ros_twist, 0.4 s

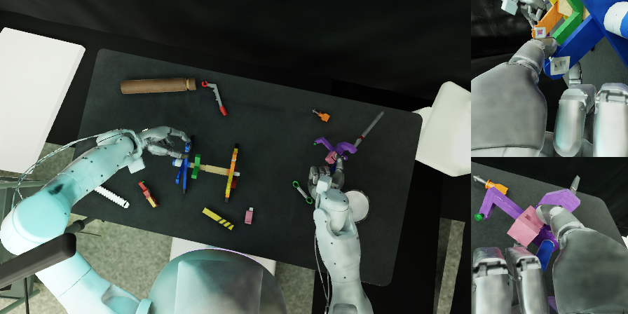R 484 -293 86, 99 -7 -14, 10 -44 89, 23, tips -48 -80 197, -45 -111 198, -27 -79 96, -7 -82 91, 12 -87 82. L 421 174 133, -36 -87 -35, 70 0 -71, 27, tips -51 77 194, -50 115 195, -26 78 96, -7 82 92, 11 86 82. Camera 381 10 1287, 4 1 -100, 16 -99 0

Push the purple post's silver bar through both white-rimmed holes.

right_twist: {linear: {x: 0.032, y: 0.013, z: 0.027}, angular: {x: -0.35, y: 0.09, z: 0.59}}
right_gripper: {position: 0.000}
right_thumb: {thumb_x: 0.000, thumb_y: 0.000, thumb_z: 0.000}
right_index: {index_x: 0.000, index_y: 0.000, index_z: 0.000}
right_middle: {middle_x: 0.000, middle_y: 0.000, middle_z: 0.000}
right_ring: {ring_x: 0.000, ring_y: 0.000, ring_z: 0.000}
right_little: {little_x: 0.000, little_y: 0.000, little_z: 0.000}
left_twist: {linear: {x: 0.000, y: 0.000, z: 0.000}, angular: {x: 0.00, y: 0.00, z: 0.00}}
left_gripper: {position: 0.000}
left_thumb: {thumb_x: 0.000, thumb_y: 0.000, thumb_z: 0.000}
left_index: {index_x: 0.000, index_y: 0.000, index_z: 0.000}
left_middle: {middle_x: 0.000, middle_y: 0.000, middle_z: 0.000}
left_ring: {ring_x: 0.000, ring_y: 0.000, ring_z: 0.000}
left_little: {little_x: 0.000, little_y: 0.000, little_z: 0.000}
